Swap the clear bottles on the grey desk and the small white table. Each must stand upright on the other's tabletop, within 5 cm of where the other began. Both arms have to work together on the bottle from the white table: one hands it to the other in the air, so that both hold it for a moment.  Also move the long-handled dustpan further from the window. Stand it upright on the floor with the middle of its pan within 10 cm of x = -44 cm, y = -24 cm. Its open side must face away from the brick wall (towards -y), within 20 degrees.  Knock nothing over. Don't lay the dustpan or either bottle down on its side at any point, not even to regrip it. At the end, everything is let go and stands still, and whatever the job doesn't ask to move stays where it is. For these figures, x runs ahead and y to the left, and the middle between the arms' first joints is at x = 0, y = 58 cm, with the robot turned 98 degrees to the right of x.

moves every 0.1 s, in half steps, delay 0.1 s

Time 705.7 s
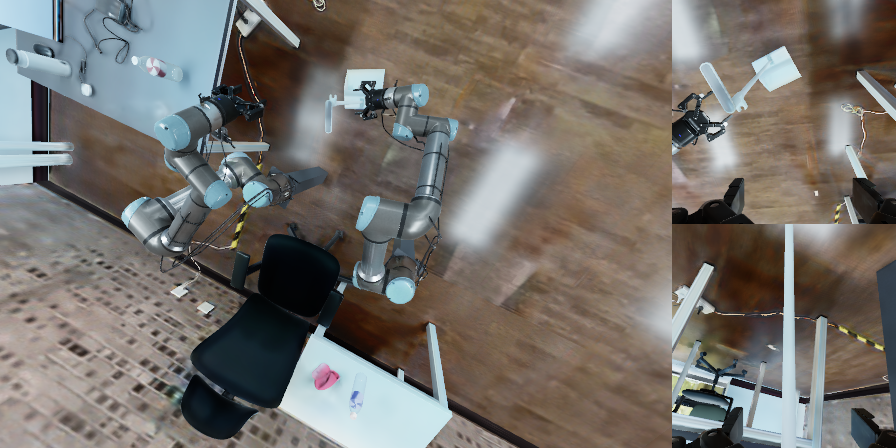C611 R437813296413549502506516401088 L379710291525587542413501550087

hold
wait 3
L496500504
L488498520500492500500
L472498542500484500500
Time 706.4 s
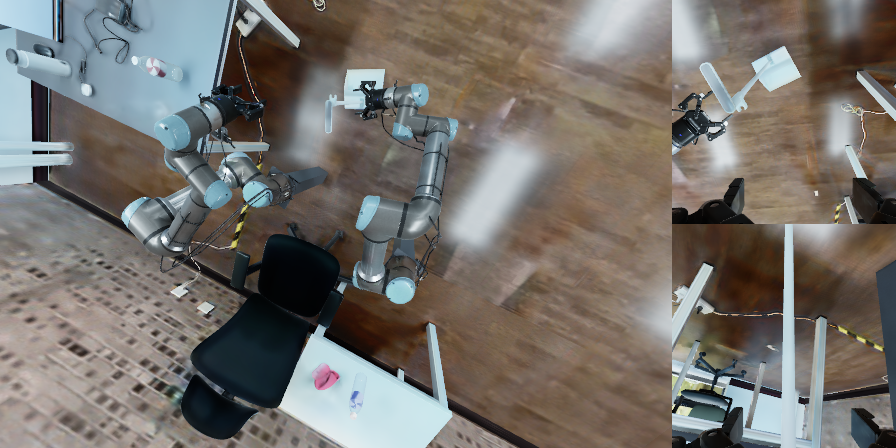C611 R436813296413549502507516401088 L379710291525587542413501550087

L450496570498474500500
L424494598498464500500
L391496624498454502500
L357500645498446502500
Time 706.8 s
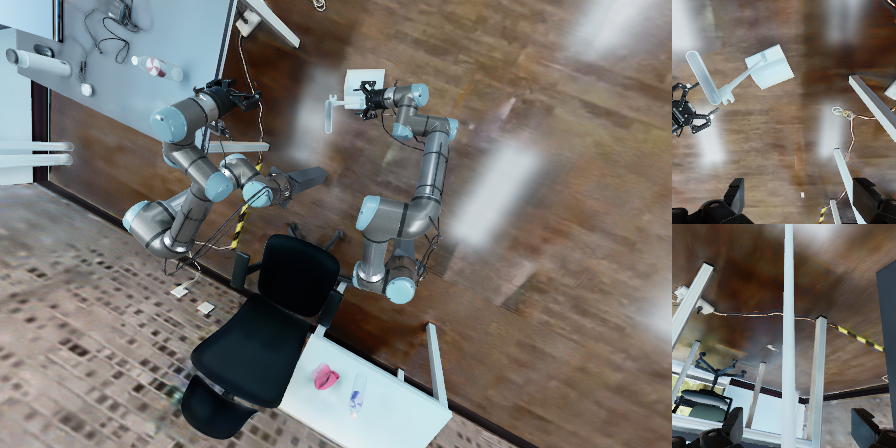C611 R437813296413549502507516401088 L374710298520588544409501541087

L321506659496438502500
L281514667496430502500
L319512629496446500500
L289520625496442500500
